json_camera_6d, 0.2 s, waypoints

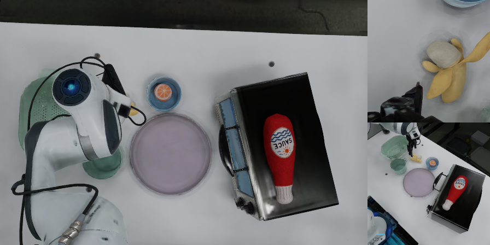R -222 -47 939, -3 5 100, 41 91 -3, 84. Camera 1044, 4 -5 -100
{"arm": {"position": [-0.222, -0.047, 0.939], "rotation": [0.912, -0.407, 0.053, 0.409, 0.912, -0.034], "gripper": 0.084}}

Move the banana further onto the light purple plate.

{"arm": {"position": [-0.224, -0.046, 0.951], "rotation": [0.911, -0.408, 0.055, 0.410, 0.912, -0.029], "gripper": 0.083}}
